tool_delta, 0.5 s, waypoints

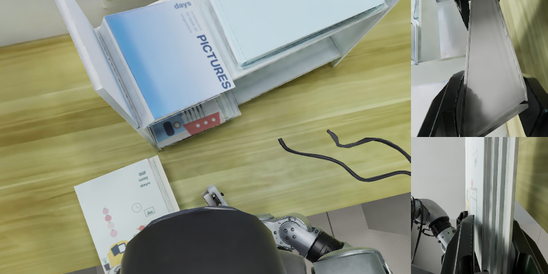R -65 635 -63, -100 -6 -6, -6 100 4, 20. L -128 631 -101, 44 12 89, -21 98 -3, 39. Camera 712, 0 98 18, 100 0 0

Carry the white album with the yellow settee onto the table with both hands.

R542513542486506516480 L438518519492512482461
